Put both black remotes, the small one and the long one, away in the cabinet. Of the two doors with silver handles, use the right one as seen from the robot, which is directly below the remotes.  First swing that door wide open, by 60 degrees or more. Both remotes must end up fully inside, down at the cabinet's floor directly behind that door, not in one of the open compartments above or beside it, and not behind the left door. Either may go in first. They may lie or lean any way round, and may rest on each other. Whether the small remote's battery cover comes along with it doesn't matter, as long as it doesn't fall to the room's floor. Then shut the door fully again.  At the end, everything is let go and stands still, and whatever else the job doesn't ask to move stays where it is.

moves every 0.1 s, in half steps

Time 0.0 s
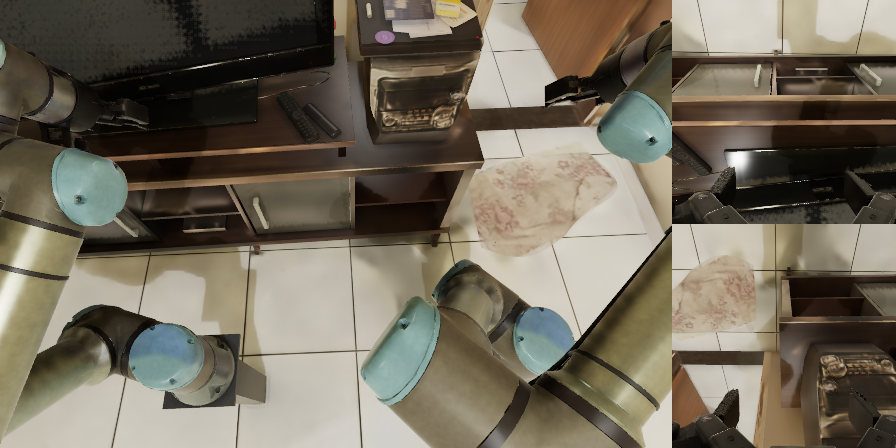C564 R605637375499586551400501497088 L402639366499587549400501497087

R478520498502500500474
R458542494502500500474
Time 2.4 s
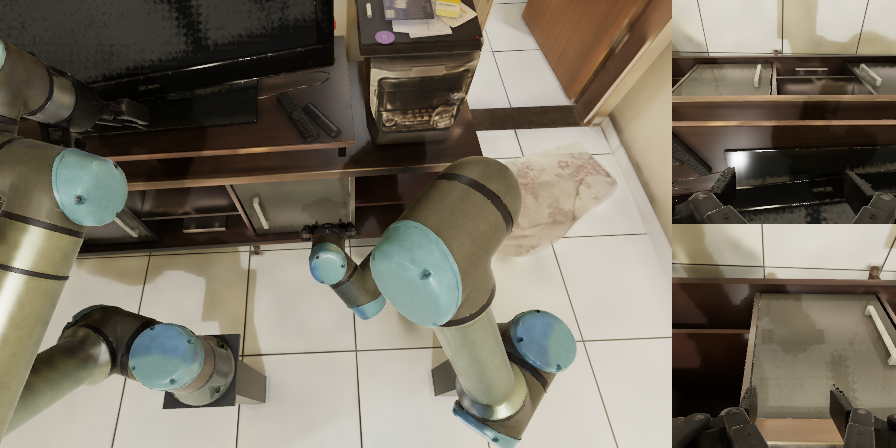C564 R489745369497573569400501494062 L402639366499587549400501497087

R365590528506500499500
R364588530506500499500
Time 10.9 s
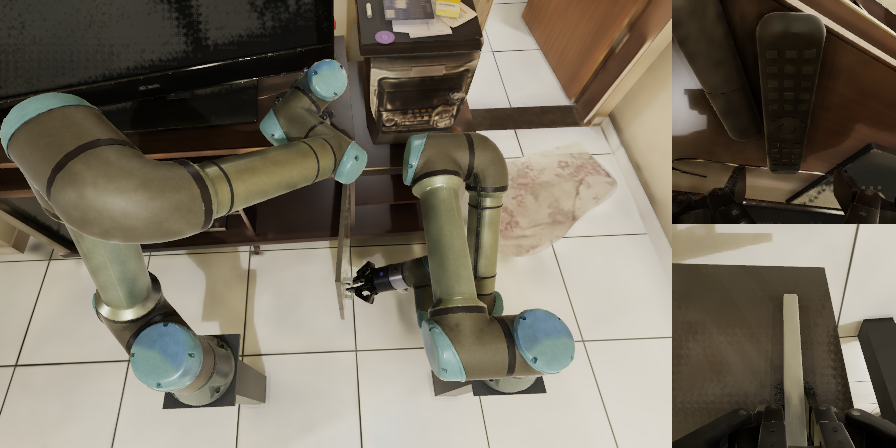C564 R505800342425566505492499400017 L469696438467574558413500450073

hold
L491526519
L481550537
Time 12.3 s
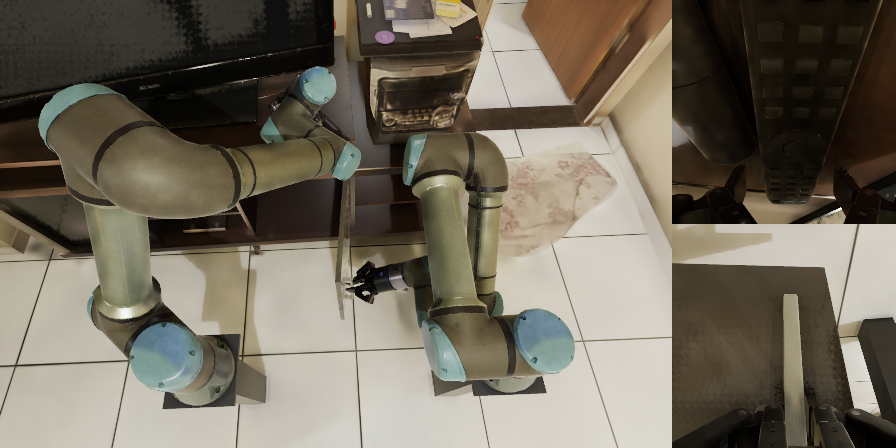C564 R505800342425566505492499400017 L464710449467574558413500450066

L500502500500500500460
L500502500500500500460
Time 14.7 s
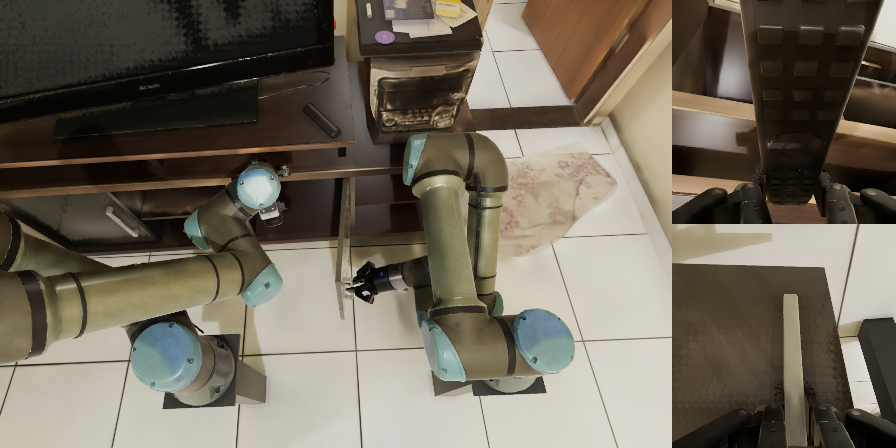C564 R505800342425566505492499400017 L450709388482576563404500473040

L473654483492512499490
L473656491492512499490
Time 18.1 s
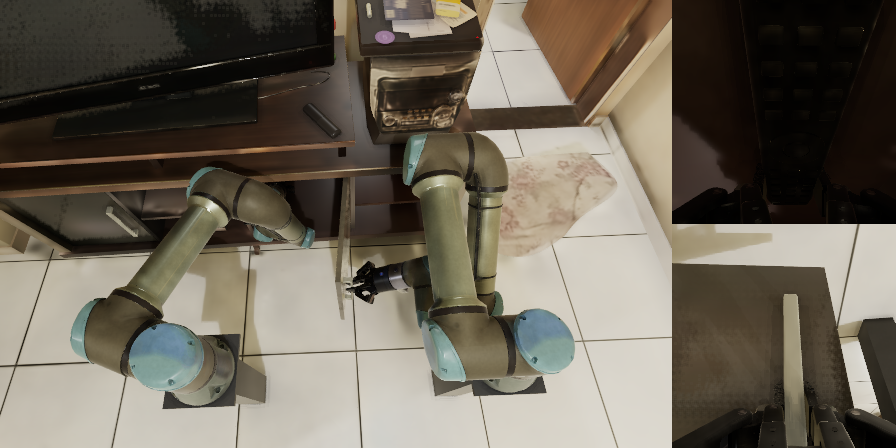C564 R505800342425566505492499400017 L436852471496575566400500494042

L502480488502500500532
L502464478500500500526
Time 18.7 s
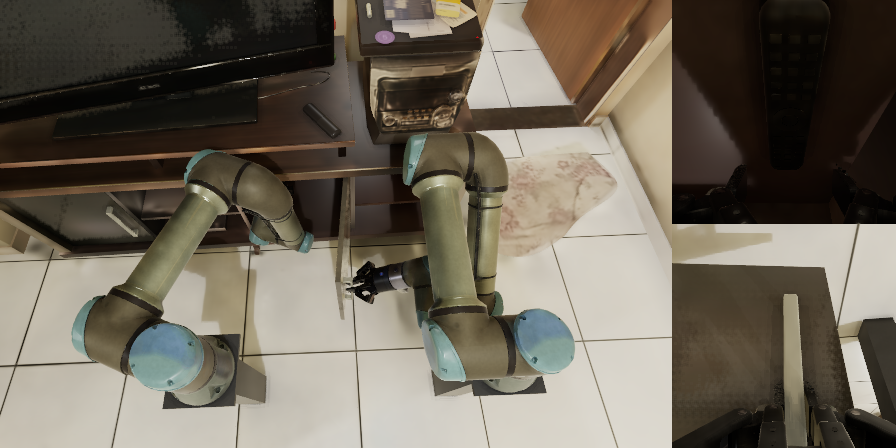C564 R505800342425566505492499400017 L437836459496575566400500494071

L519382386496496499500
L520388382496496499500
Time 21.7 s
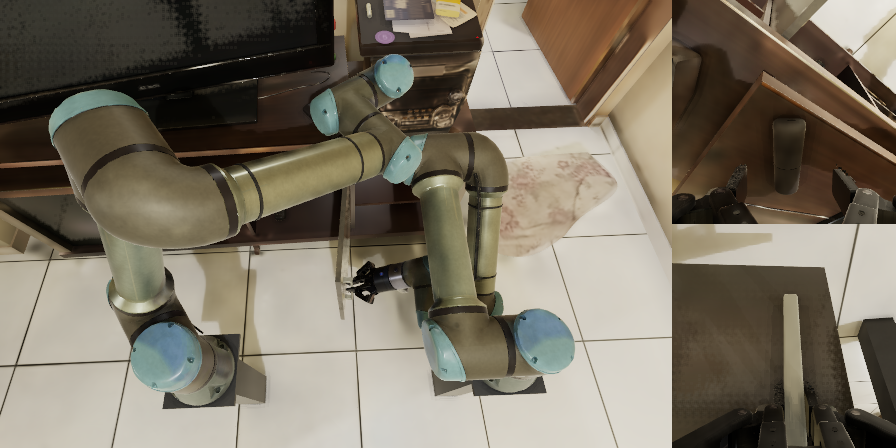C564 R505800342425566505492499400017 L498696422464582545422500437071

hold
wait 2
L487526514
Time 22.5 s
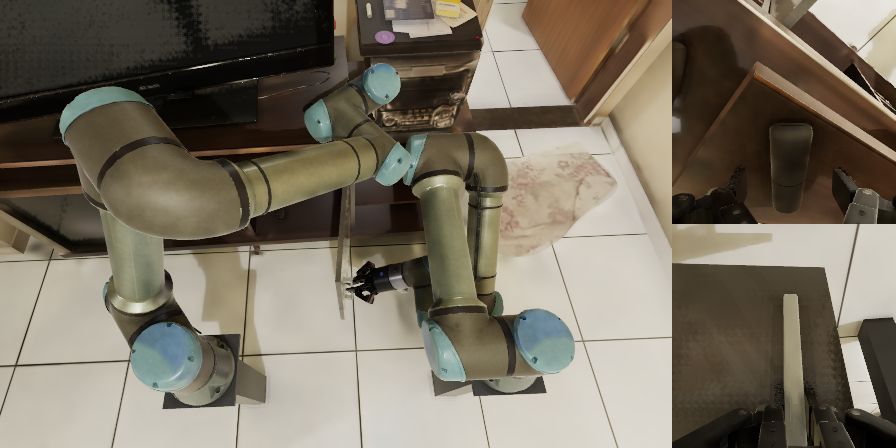C564 R505800342425566505492499400017 L493705427464582545422500437071

L482540521
L488522510
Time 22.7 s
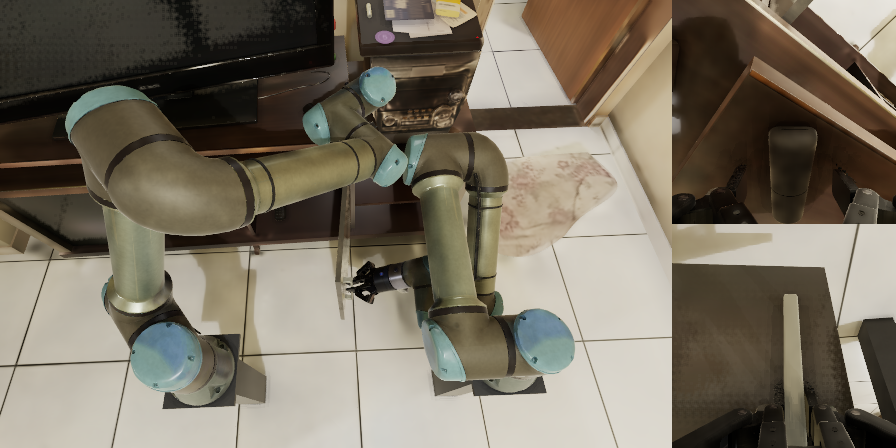C564 R505800342425566505492499400017 L492709429464582545422500437071

L493510503
hold
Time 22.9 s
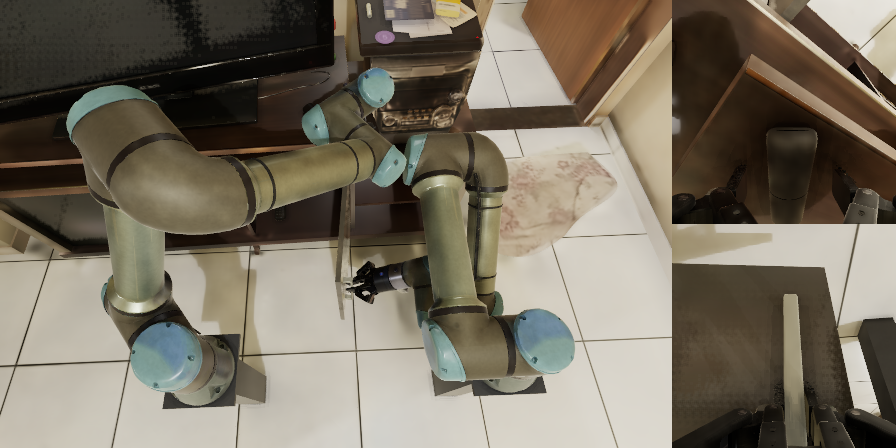C564 R505800342425566505492499400017 L491710430464582545422500437071

hold
hold
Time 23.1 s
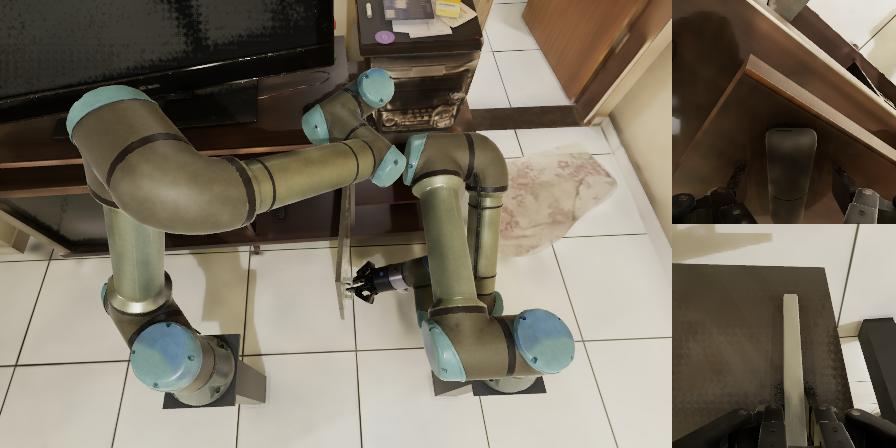C564 R505800342425566505492499400017 L491710430464582544422500437071

L500500500500500500460
L502500500500500500460
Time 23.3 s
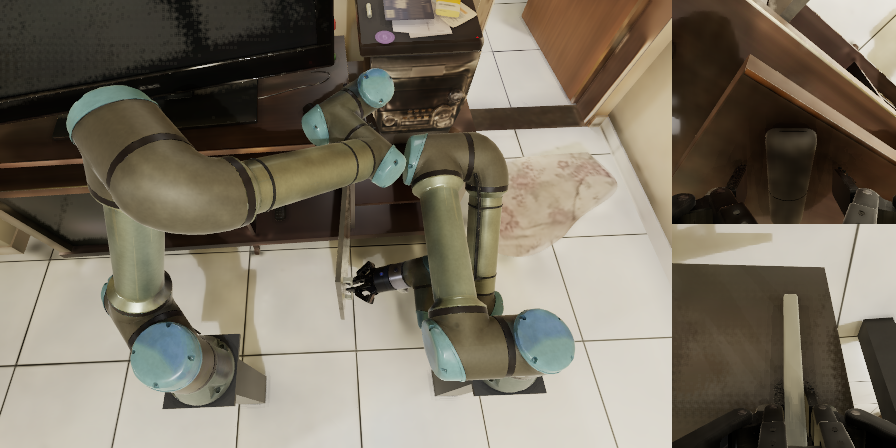C564 R505800342425566505492499400017 L491710430464582544422500437064

L502500500500500500460
L502500500500500500460
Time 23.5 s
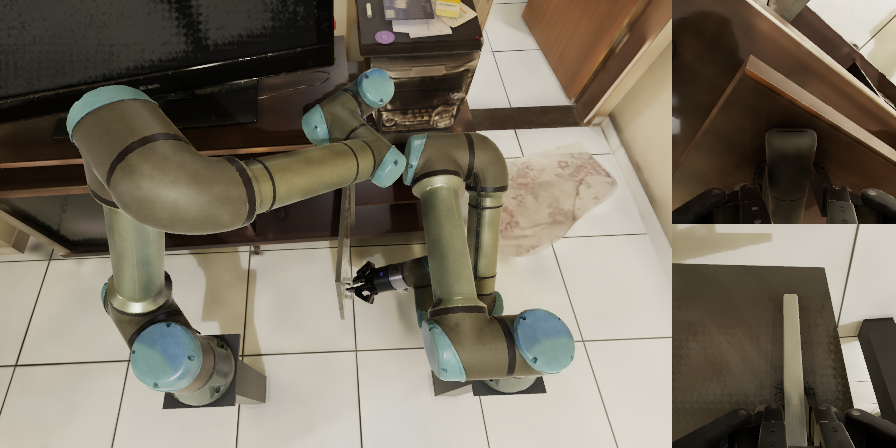C564 R505800342425566505492499400017 L491710429464582544422500437041

L500500500500500500460
L500500500500500500464
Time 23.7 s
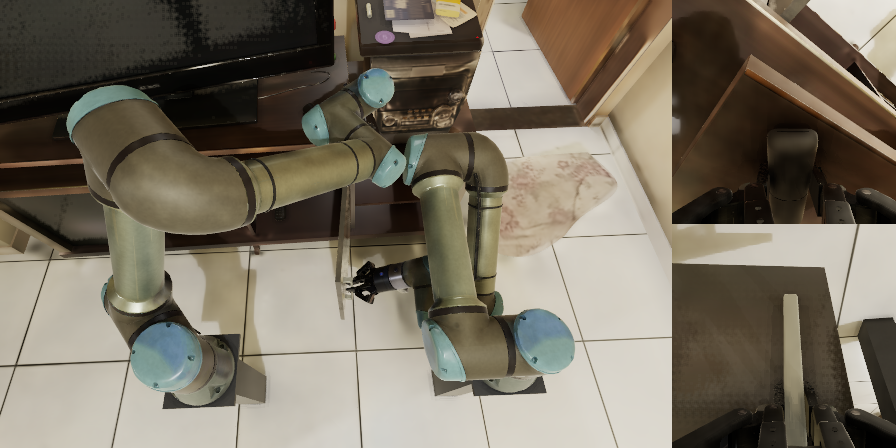C564 R505800342425566505492499400017 L491710429464582545422500437035

L500500500500500500464
L500500500500500500464
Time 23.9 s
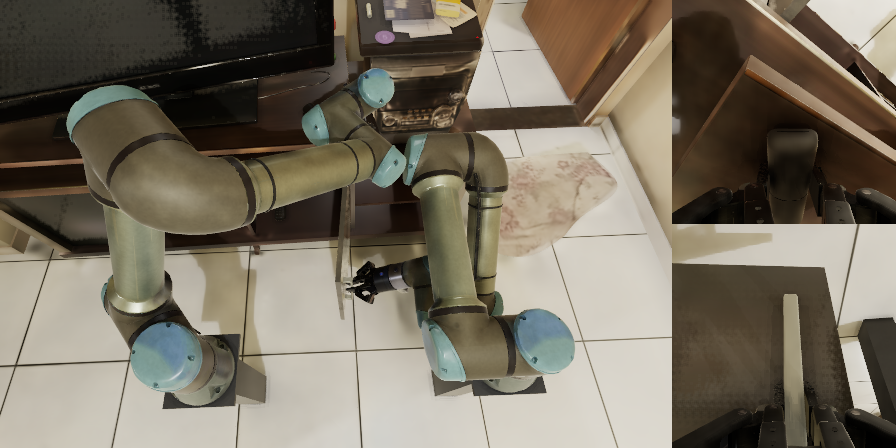C564 R505800342425566505492499400017 L491710429464582545422500437035

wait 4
L501480494
L500460488
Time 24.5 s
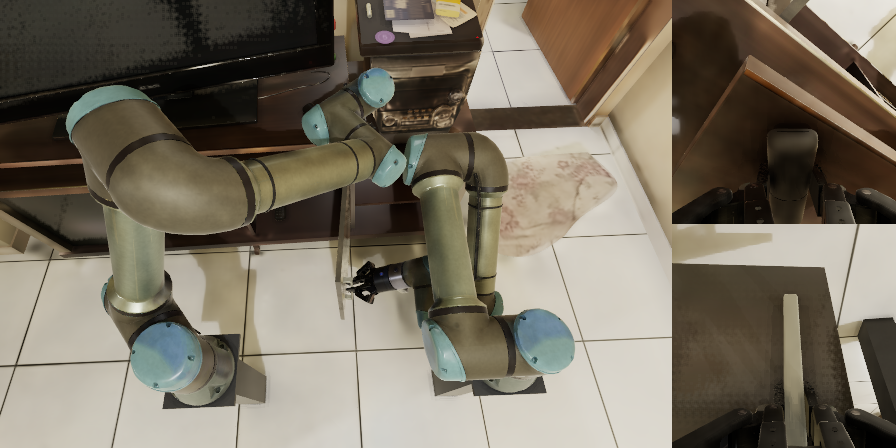C564 R505800342425566505492499400017 L491708429464582544422499437035

L496434467
L489426449500504500490
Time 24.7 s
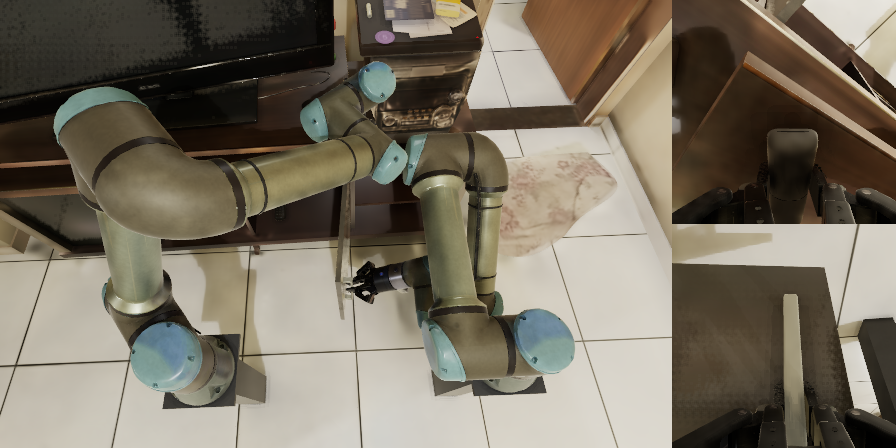C564 R505800342425566505492499400017 L490702426464582544422500438035

L470448407500514500490
L451478377500522500490
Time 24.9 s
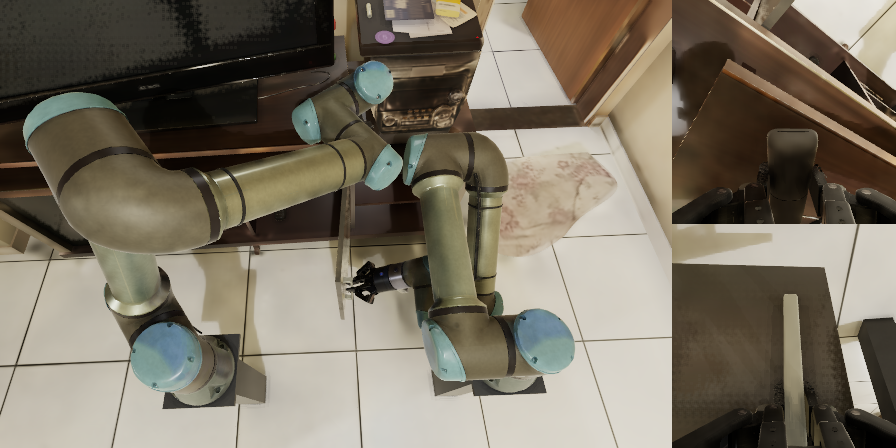C564 R505800342425566505492499400017 L488698418466582546419499441035

L439502353500526500490
L440502351500526500490
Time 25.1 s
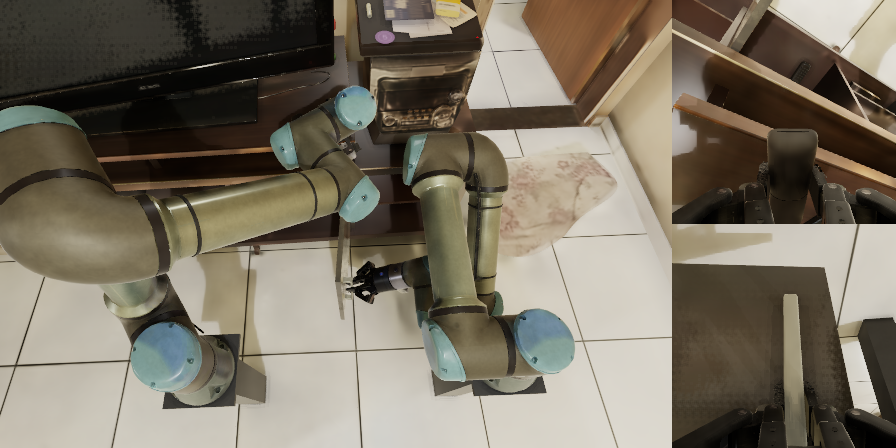C564 R505800342425566505492499400017 L482698404470582549415499448035

L439516355500528500490
L436526358500528498490
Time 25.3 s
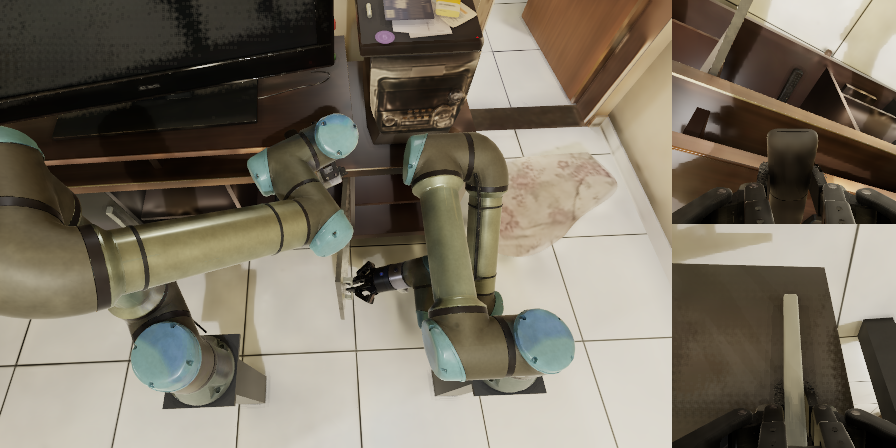C564 R505800342425566505492499400017 L478699394473582550411499454035

L436568385500528498490
L439600410500526500490
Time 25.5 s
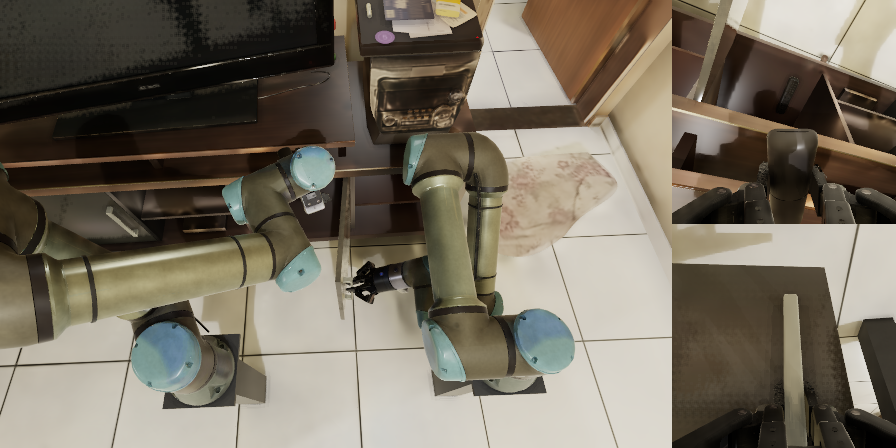C564 R505800342425566505492499400017 L471706380479582553407500463035

L446638451500522500490
L454648475500518500490
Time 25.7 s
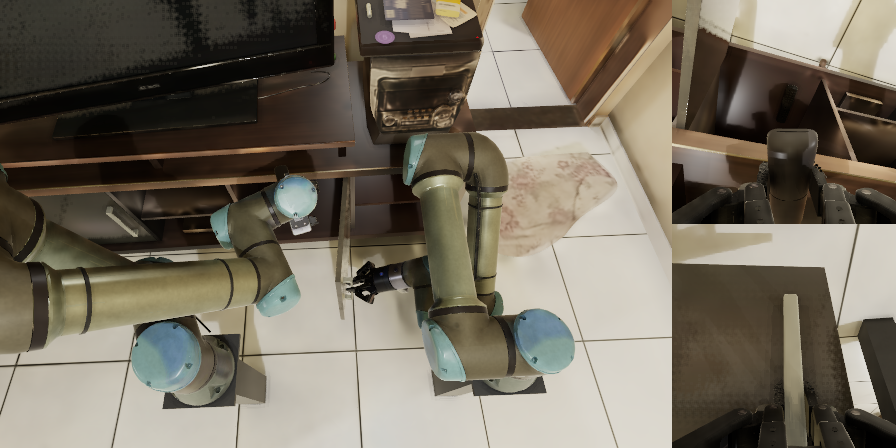C564 R505800342425566505492499400017 L466718376483582555405500470035

L458656494500514500490
L458656496500514502490
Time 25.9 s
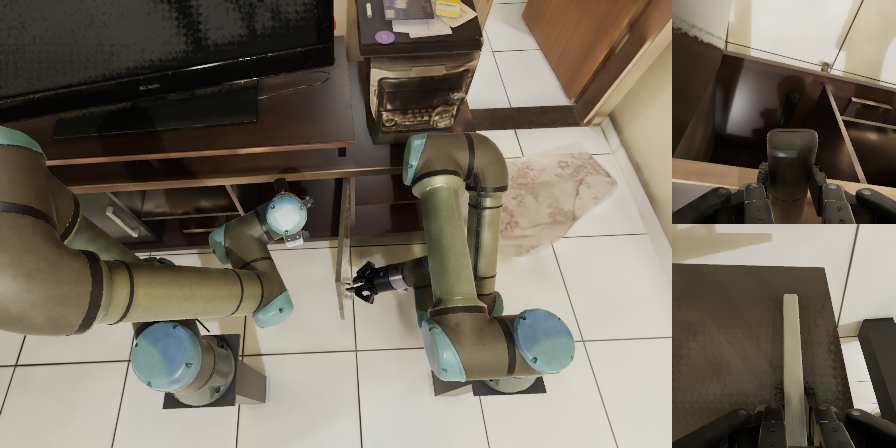C564 R505800342425566505492499400017 L463732376486582555403500474035

L460658505500514502490
L463658514500514502490
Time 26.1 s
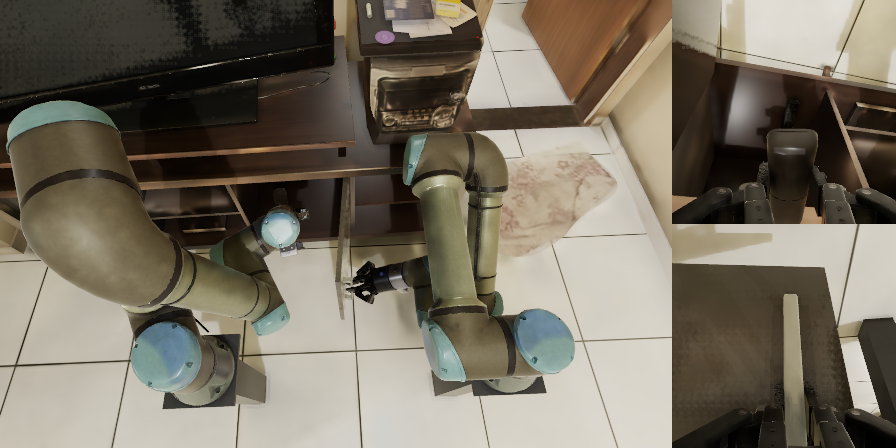C564 R505800342425566505492499400017 L460746376488582556402500479035

L470656531500512500490
L474654544500510500490
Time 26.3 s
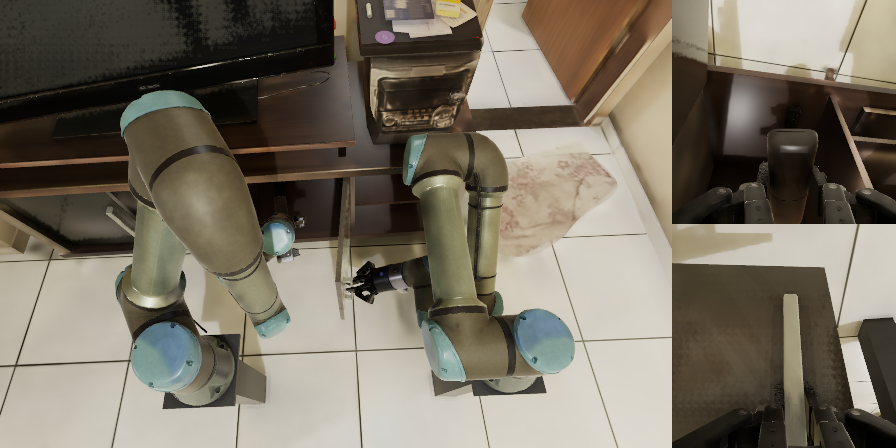C564 R505800342425566505492499400017 L458757378490582556402500482035

L482646566500508500490
L488640577500508502490
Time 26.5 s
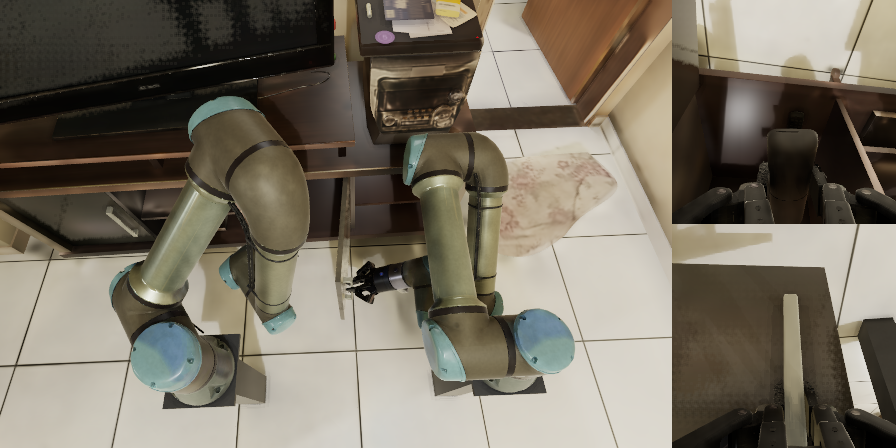C564 R505800342425566505492499400017 L456770383491582557401500485035

L497628595500506500490
L502624602500506500490
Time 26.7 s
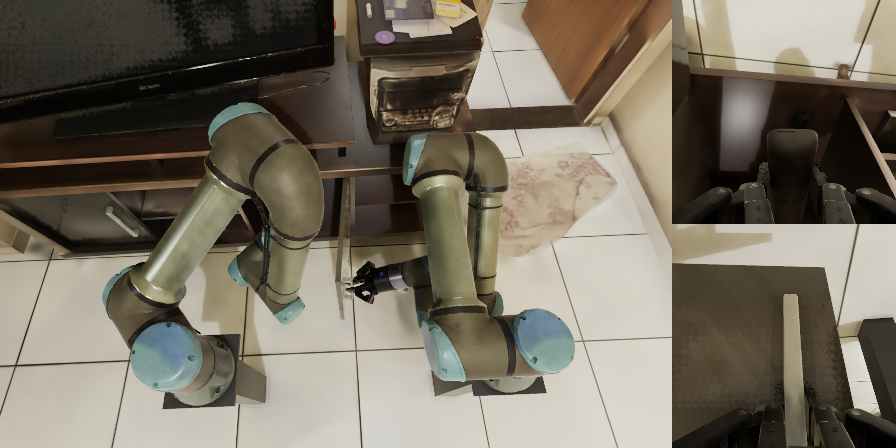C564 R505800342425566505492499400017 L456782391492582557401500487035

L505618609
L505618609500504502490
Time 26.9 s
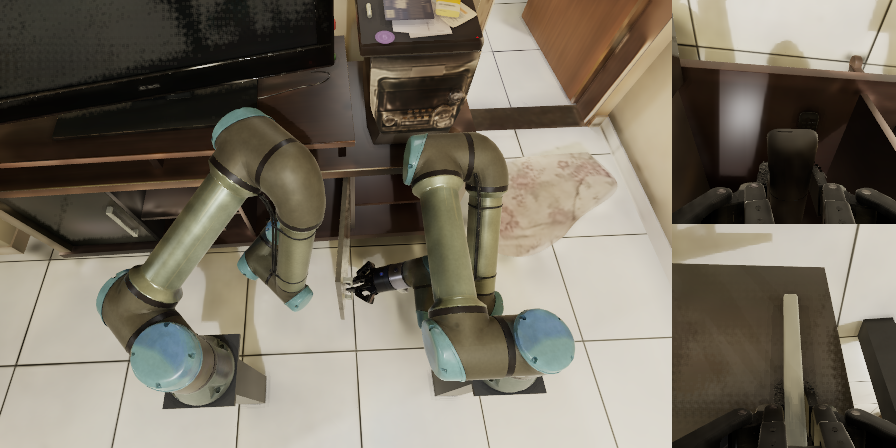C564 R505800342425566505492499400017 L457796404494582557401500488035

L505618609500504502490
L507618609
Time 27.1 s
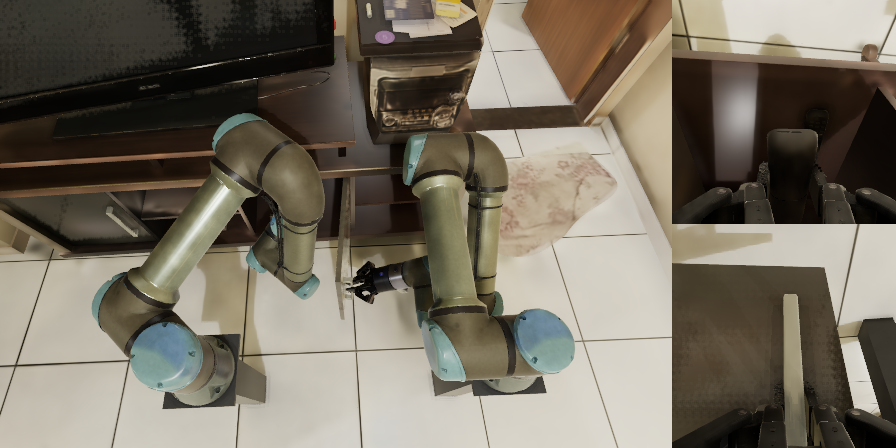C564 R505800342425566505492499400017 L458806414494582557401500490035

L505618609500504500490
L505618609500504500490
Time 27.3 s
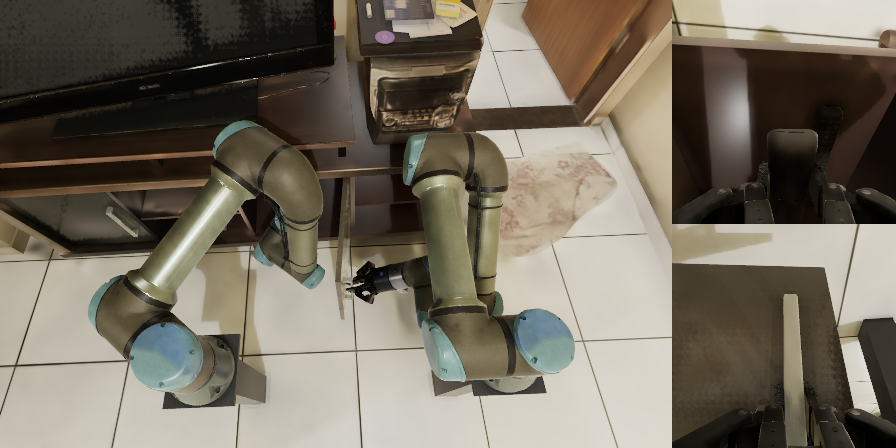C564 R505800342425566505492499400017 L458814422494582557400500490035

L505620609500506500490
L507620607
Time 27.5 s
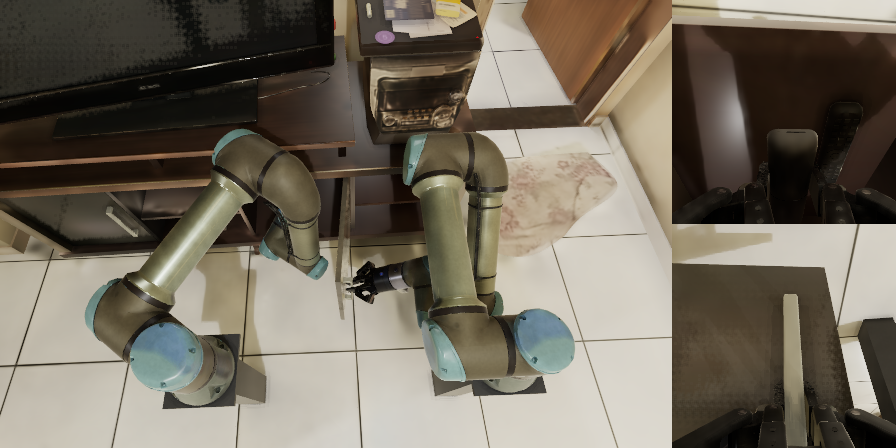C564 R505800342425566505492499400017 L459825432496582558400500492035

L504612590
L499606573498502500490
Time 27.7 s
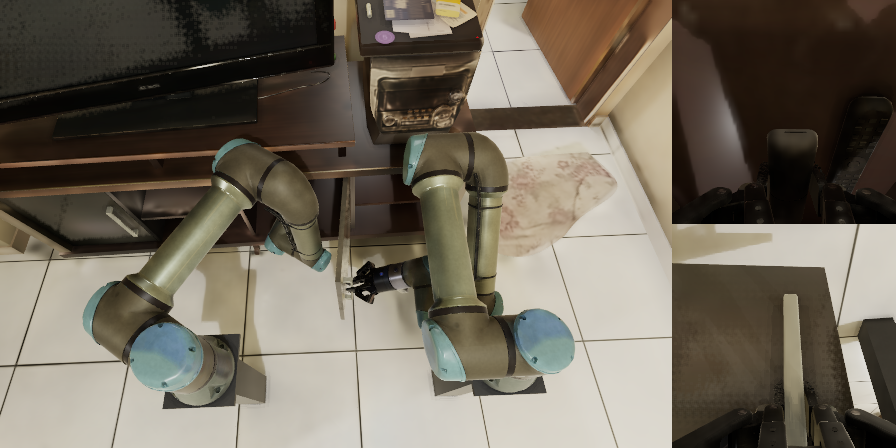C564 R505800342425566505492499400017 L460838442496582558400500493035

L498588546
L496574532
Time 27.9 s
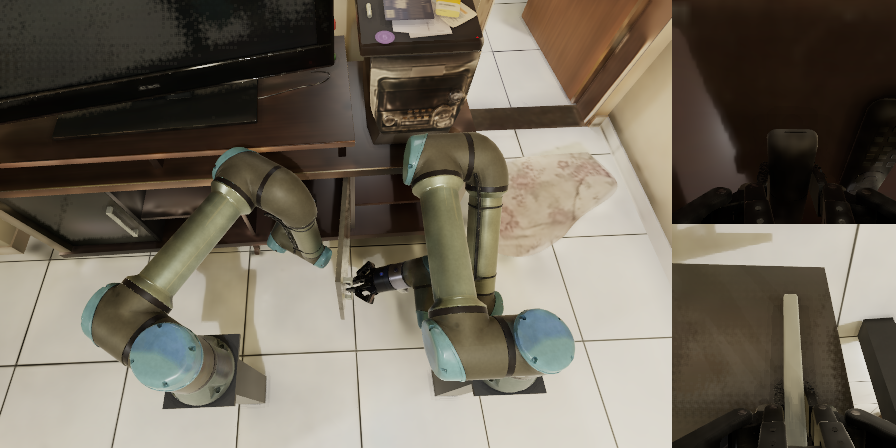C564 R505800342425566505492499400017 L460845447497582557400500494035

L497554516
L496544511
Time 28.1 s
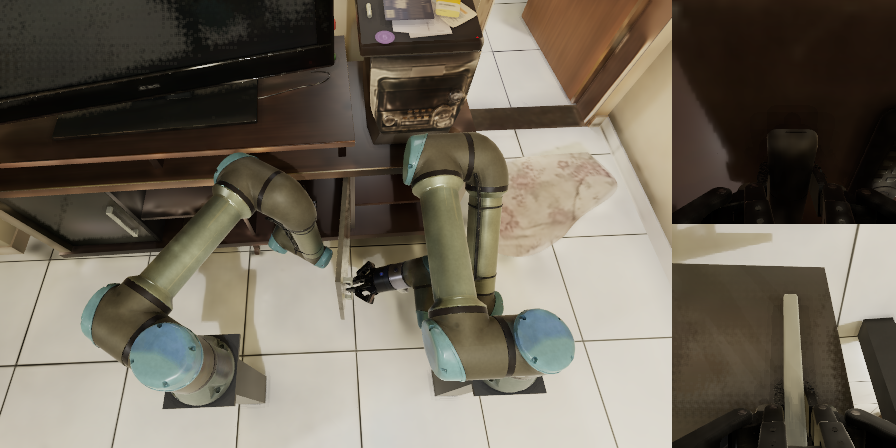C564 R505800342425566505492499400017 L460850448497582557400500494035

L497524506
L496510501
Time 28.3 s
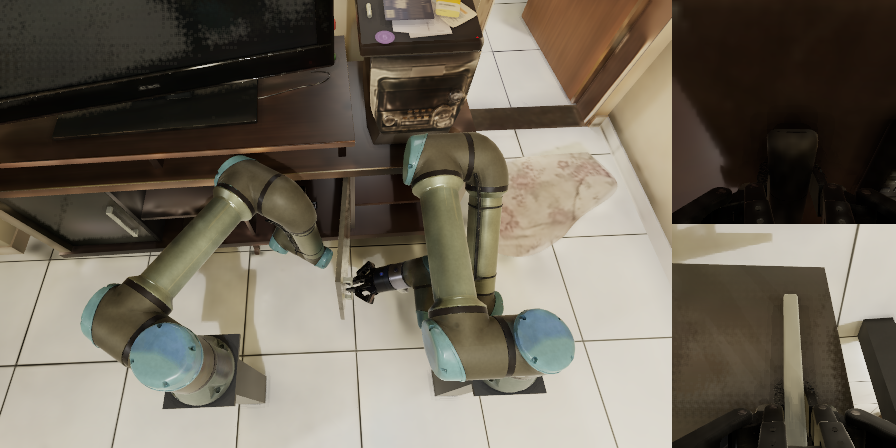C564 R505800342425566505492499400017 L460852449497582557400500494035

L496502499
hold
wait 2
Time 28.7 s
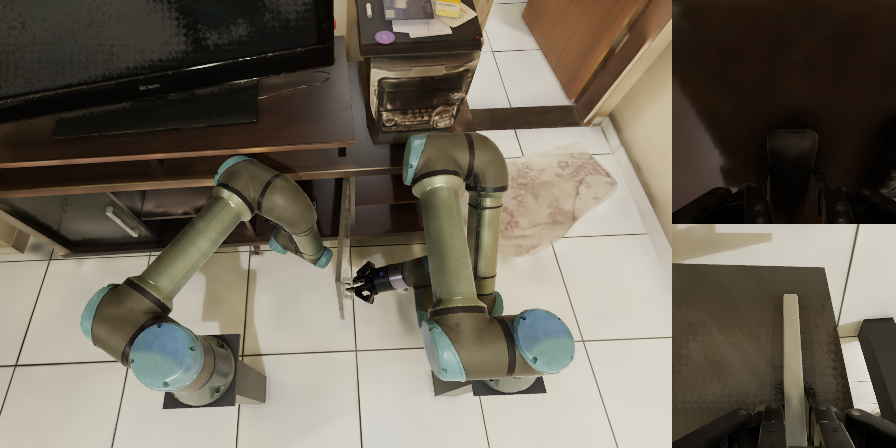C564 R505800342425566505492499400017 L460852449497582557400500494035

L498500498500500502527
L498500498500500500527
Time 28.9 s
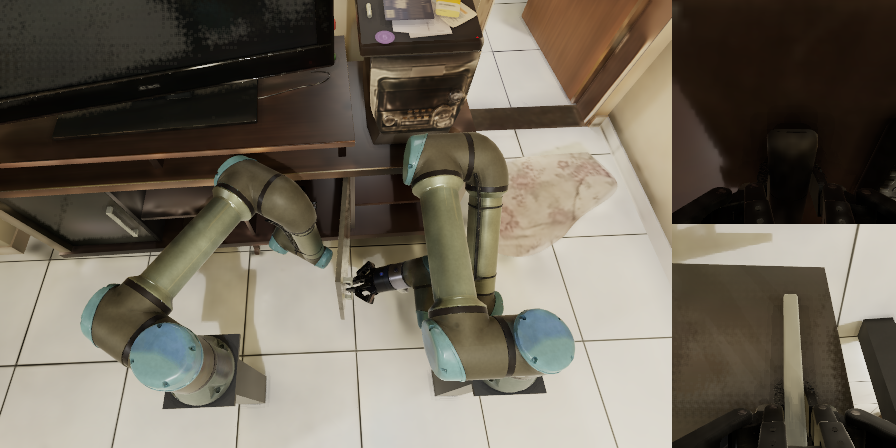C564 R505800342425566505492499400017 L459852449496582557400500494037

L500484488500500500527
L504466480500500500522
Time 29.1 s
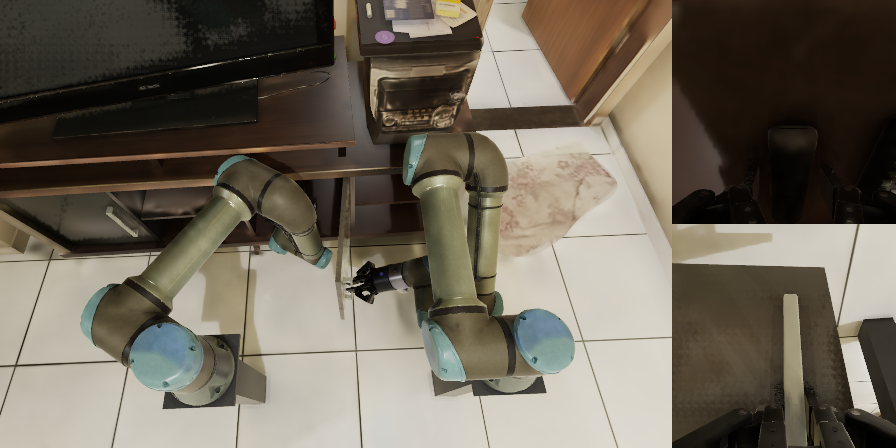C564 R505800342425566505492499400017 L459851448497582557400500494057

L502440466500500500509
L505424460
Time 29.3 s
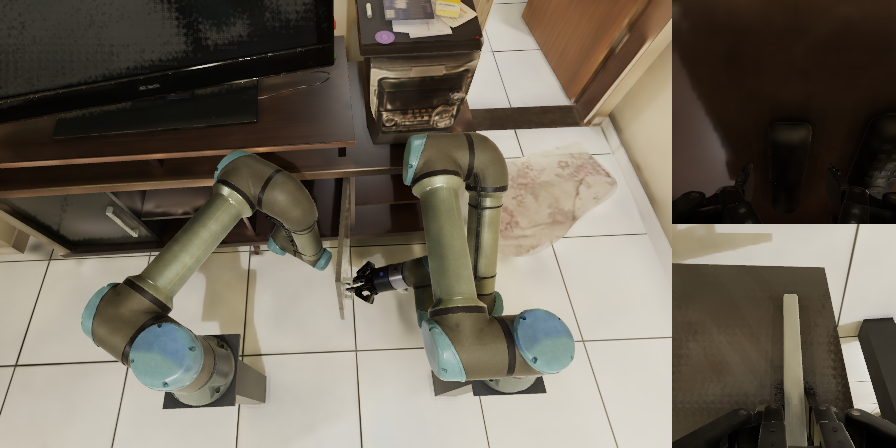C564 R505800342425566505492499400017 L459846444497582557400500494062

L501402439
L498388424
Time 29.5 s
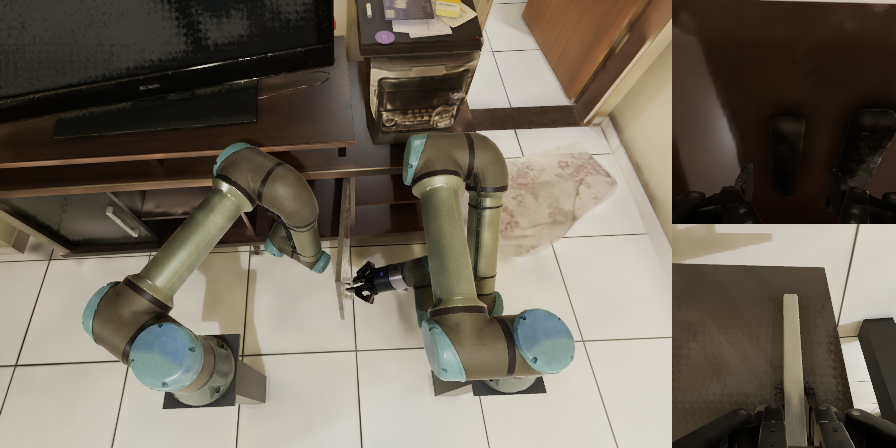C564 R505800342425566505492499400017 L459837438497582557400500494062

L492378411
L488380408
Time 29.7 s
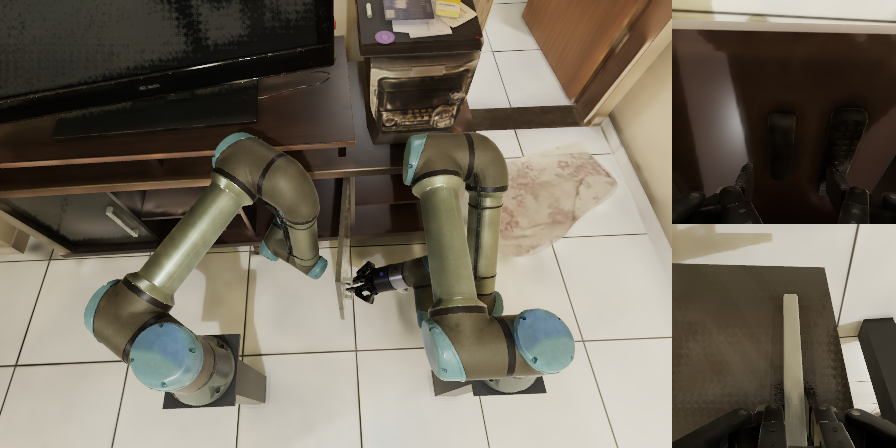C564 R505800342425566505492499400017 L459829432497582557400500494062

L483384401
L481386401
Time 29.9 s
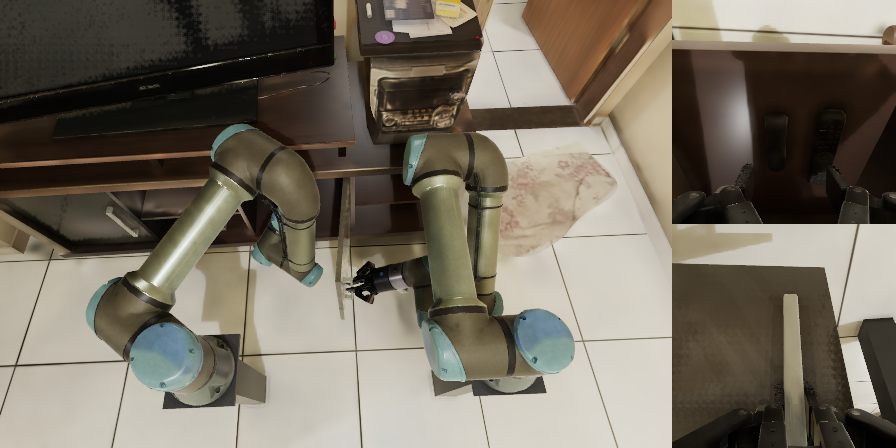C564 R505800342425566505492499400017 L456816421497582557400500494062

L479386401
L479386401
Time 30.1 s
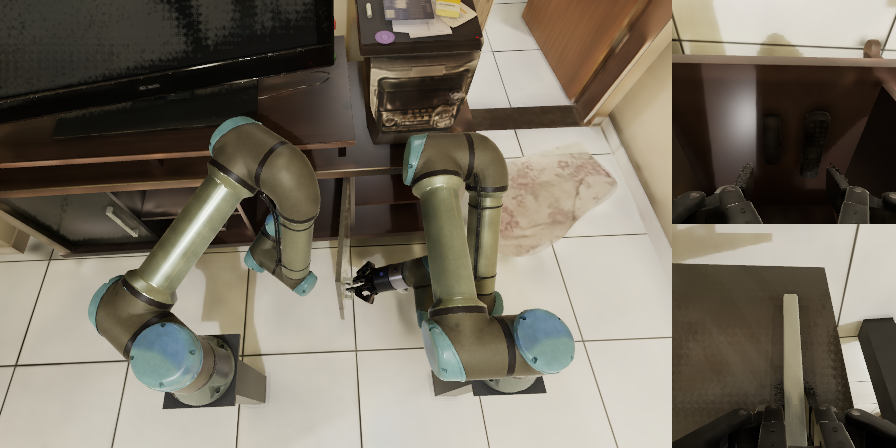C564 R505800342425566505492499400017 L454806412497582557400500494062

L479382405
L478380409
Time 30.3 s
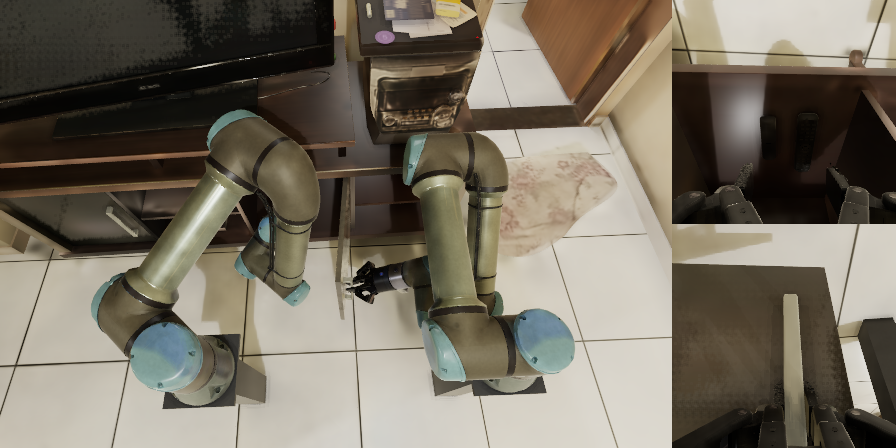C564 R505800342425566505492499400017 L452796403497582557400500494062

L472374418
L470370421
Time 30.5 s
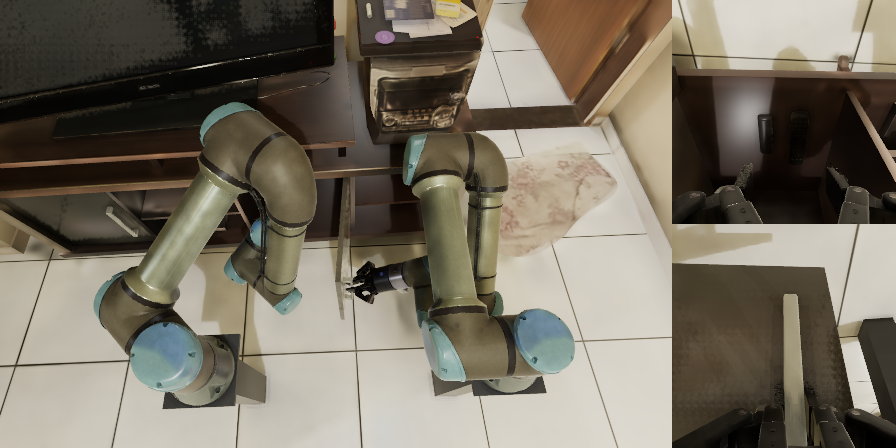C564 R505800342425566505492499400017 L450785396497582557400500494062

L466366433
L465364437
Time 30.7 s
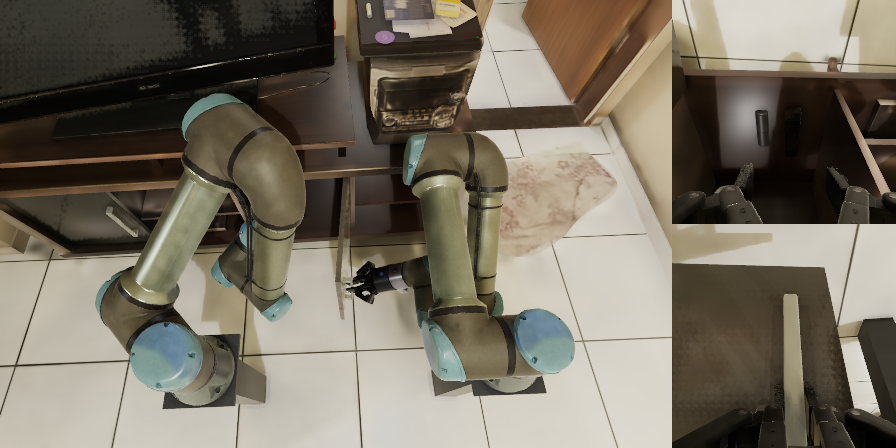C564 R505800342425566505492499400017 L448776391497582557400500494062

L461362448
L460358454
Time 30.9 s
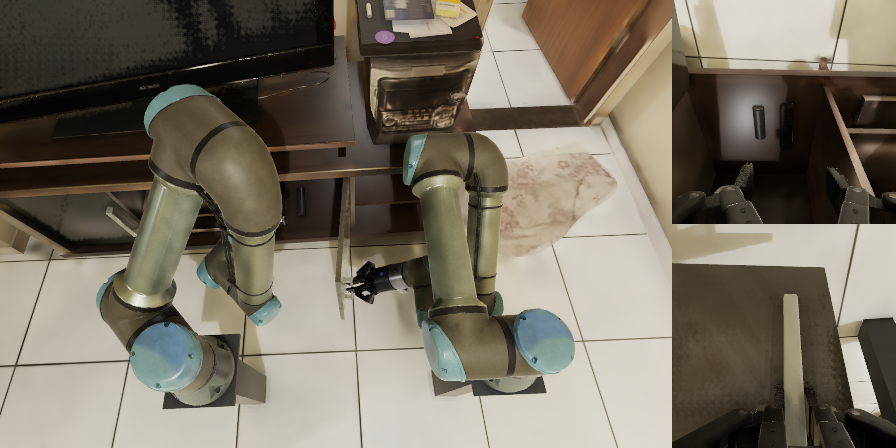C564 R505800342425566505492499400017 L443760385497582557400500494062

L457362468
L456364476
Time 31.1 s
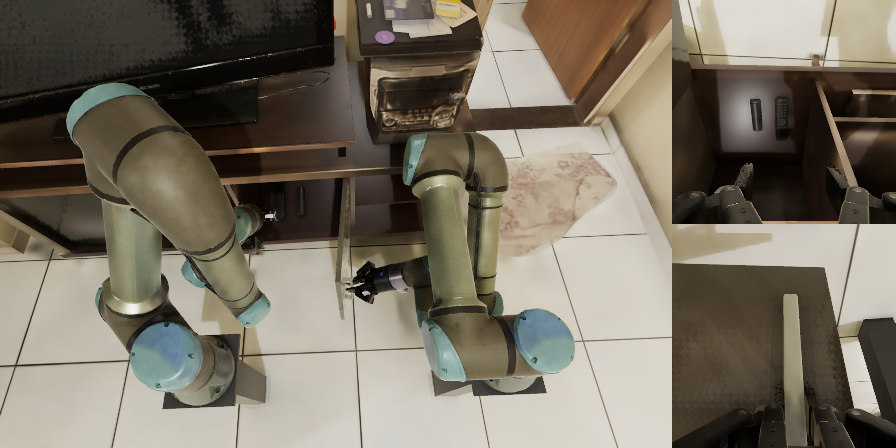C564 R505800342425566505492499400017 L440751382497582557400500494062

L460386485
L468404488
